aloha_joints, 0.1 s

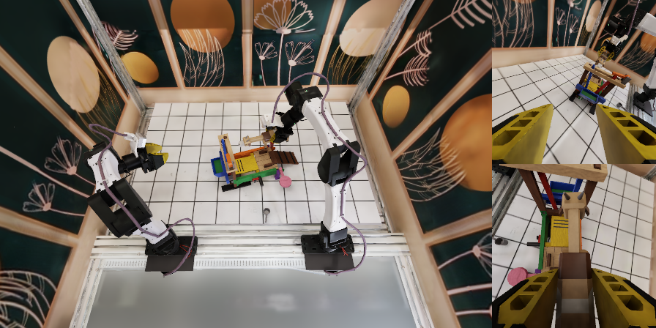R joints 18 120 123 -83 -35 -89, 388 -90 209, -3 59 -81, 95 26 15, 40. L joints 37 85 66 -74 75 75, 291 320 244, 56 -79 -27, -73 -62 29, 54. Camera -182 3 951, 51 1 -86, -1 -100 -1
[0.642, 1.484, 1.156, -1.284, 1.305, 1.309, 0.58, 0.313, 2.103, 2.144, -1.442, -0.610, -1.548, 0.43]

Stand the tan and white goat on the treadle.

[0.642, 1.484, 1.156, -1.284, 1.305, 1.309, 0.58, 0.306, 2.124, 1.970, -1.417, -0.772, -1.566, 0.00]
